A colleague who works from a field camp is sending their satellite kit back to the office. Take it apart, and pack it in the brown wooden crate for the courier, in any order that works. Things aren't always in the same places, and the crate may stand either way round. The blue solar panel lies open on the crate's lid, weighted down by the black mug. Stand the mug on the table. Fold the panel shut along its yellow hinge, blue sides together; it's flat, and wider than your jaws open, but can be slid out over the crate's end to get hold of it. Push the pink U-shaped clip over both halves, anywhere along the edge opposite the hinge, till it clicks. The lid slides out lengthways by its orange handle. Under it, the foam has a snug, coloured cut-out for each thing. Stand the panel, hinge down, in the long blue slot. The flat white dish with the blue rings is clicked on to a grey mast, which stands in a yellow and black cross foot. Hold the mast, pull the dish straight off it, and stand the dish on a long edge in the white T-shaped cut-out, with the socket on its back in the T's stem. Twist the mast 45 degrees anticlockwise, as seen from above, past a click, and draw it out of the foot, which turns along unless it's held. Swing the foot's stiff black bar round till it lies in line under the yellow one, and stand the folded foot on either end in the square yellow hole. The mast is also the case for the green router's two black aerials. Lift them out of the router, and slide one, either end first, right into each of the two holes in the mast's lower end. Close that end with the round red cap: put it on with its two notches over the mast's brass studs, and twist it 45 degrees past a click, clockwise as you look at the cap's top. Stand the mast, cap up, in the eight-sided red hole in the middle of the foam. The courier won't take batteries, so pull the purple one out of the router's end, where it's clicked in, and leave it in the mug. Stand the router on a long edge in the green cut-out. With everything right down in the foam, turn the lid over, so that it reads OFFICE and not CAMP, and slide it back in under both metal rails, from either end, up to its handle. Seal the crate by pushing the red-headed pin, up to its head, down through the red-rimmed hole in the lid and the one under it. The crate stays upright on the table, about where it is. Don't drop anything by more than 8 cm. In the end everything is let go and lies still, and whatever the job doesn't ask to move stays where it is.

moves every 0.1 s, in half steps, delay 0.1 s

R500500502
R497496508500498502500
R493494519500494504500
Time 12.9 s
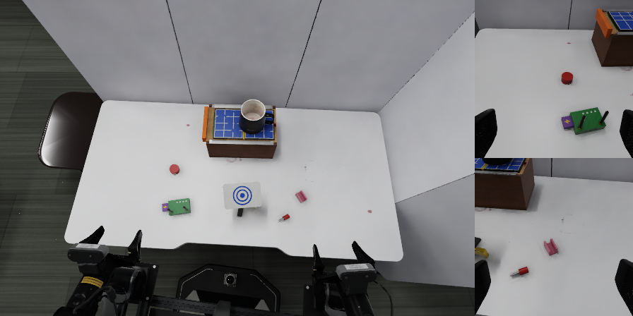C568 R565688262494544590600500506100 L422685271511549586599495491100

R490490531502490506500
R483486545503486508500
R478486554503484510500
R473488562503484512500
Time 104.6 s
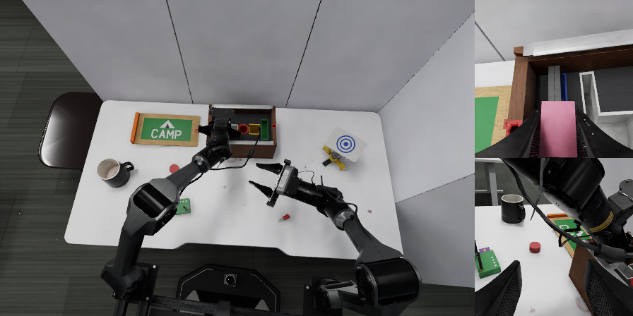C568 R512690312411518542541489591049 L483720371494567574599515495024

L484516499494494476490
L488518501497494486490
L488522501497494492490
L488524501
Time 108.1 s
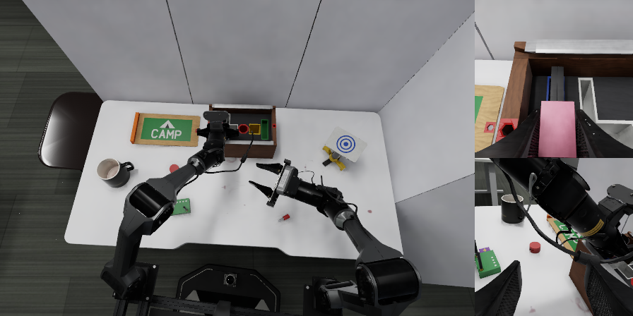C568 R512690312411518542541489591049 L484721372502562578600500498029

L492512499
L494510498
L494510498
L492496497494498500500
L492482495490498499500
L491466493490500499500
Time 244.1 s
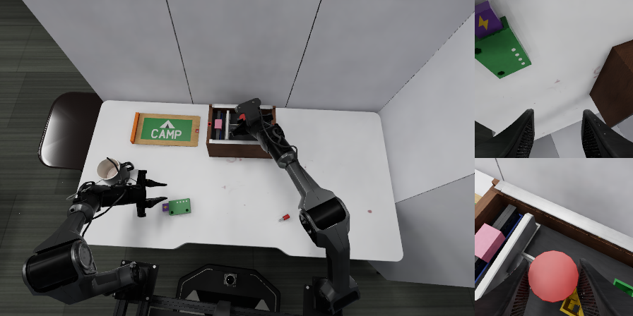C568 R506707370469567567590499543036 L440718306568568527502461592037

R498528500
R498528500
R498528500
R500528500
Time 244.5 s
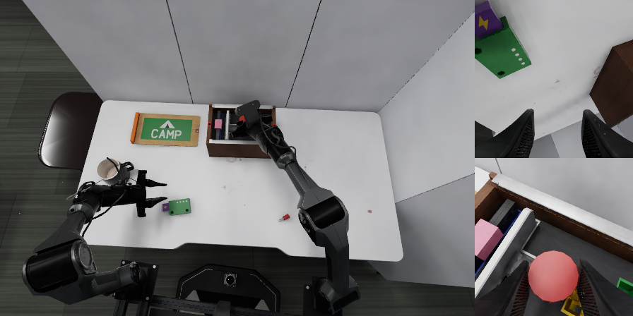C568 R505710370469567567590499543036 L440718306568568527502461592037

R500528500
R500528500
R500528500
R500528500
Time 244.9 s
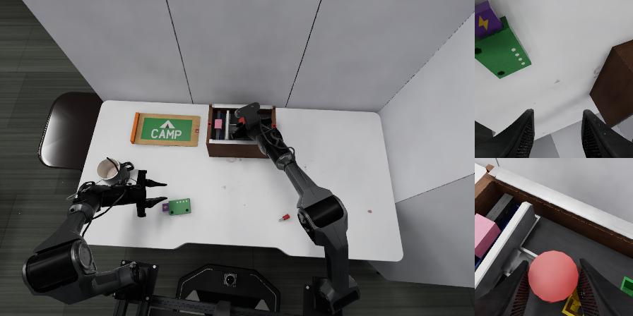C568 R505713370469567567590499543036 L440718306568568527502461592037

R500526500
R500526500
R500526500
R500528500
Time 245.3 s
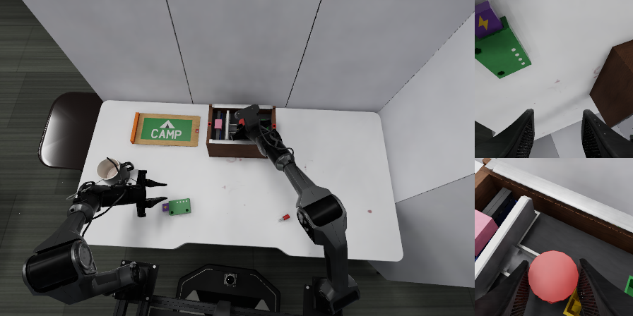C568 R505716370469567567590499543036 L440718306568568527502461592037

R500530500
R500530500
R500530500
R500528500
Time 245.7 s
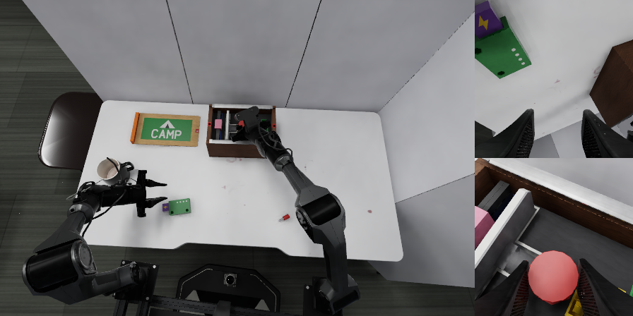C568 R505719371469567567590499543036 L440718306568568527502461592037

R500528500
R500528500
R500528500
R500534498
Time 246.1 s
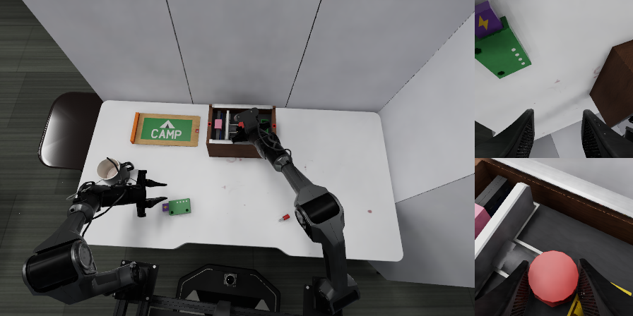C568 R505721371469567568590499543036 L440718306568568527502461592037

R502538498
R502544498
R500500500500500500490
hold
R500506500
R500506500
R500506500500500500514
R500506500500500500509
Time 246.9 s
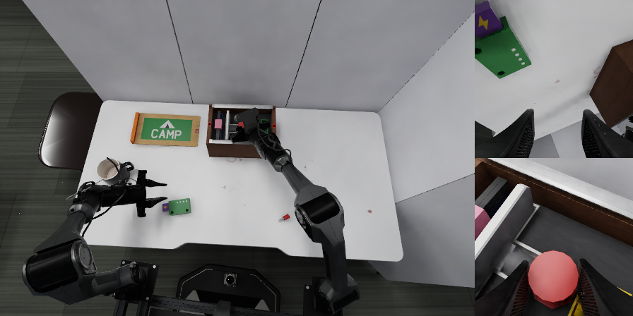C568 R505721371468566568590499543036 L440718306568568527502461592037

R500506500500500500506
R502510498
R502510498
R502508498
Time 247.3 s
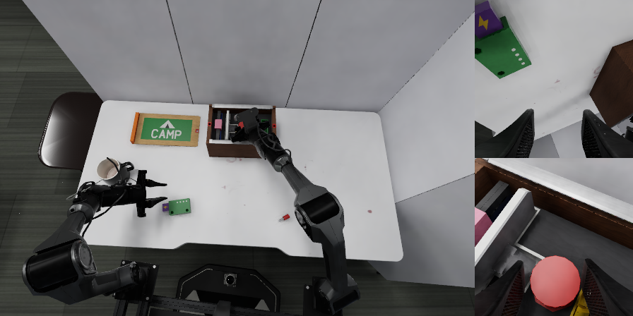C568 R504720371468565569590499543044 L440718306568568527502461592037

R502508498
R502494498
R502480498
R494466500
R486452503
R475444510502504502481
R469446512504506502481
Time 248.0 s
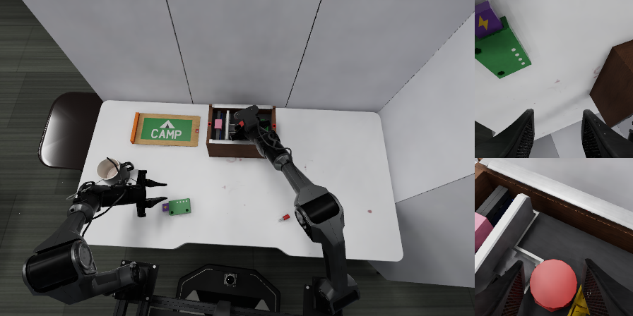C568 R504717372469566568591499542039 L440718306568568527502461592037

R459462513504508502478
R455478515504510502486
R455494515502512502489
R457502517504512502495
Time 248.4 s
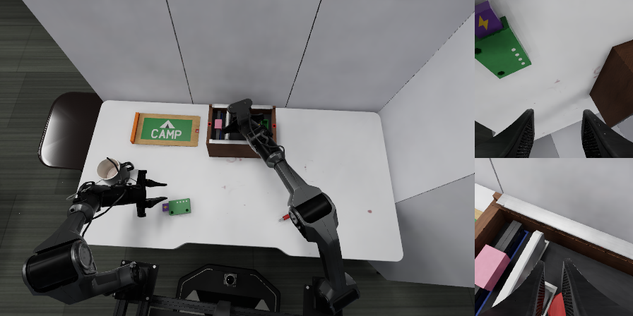C568 R498711375471563572593499538011 L440718306568568527502461592037

R459508517504512502491
R461510517504512502494
R475506508502508502500
R488498503
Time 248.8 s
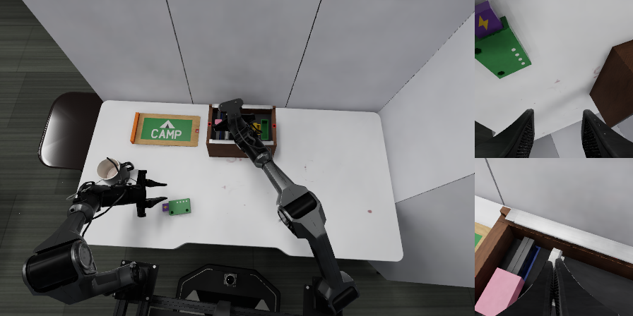C568 R492714379476561575595499531000 L440718306568568527502461592037

R496492500
R498488500
R498490500
R498490500
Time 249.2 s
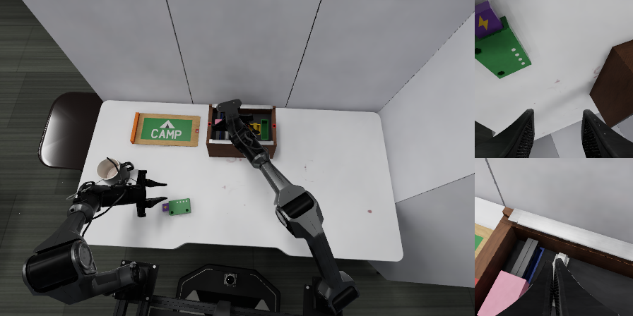C568 R491714379476561575595500530000 L440718306568568527502461592037

R498492498
R498496498
hold
hold
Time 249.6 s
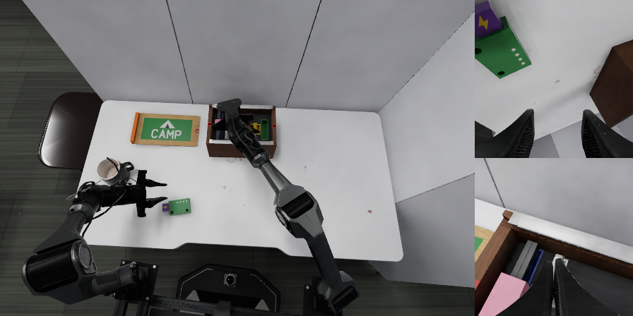C568 R491714379476561576595499530000 L440718306568568527502461592037

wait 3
R501474488500498498514 L480506496510512521500
R502448476500496498513 L461510493519526541500
R492444448495488492520 L445510488526534558500
R478448425493478490512 L441508486529540564500
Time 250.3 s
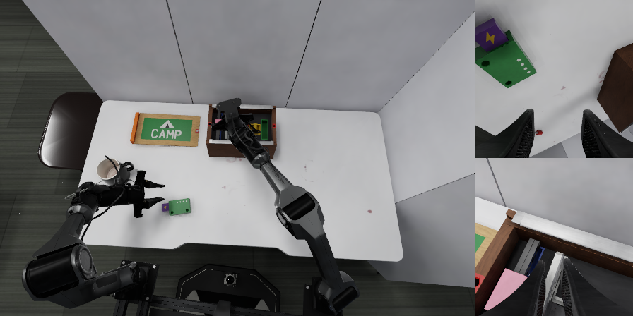C568 R491710377477562575595498531015 L437718305562574526514457589037

R462474401489466485516 L440502480529542566500
R453496385485458481512 L440498478529542566500
R446518372484448477517 L438494477527542568500
R442530364484442477512 L438496473525542568500
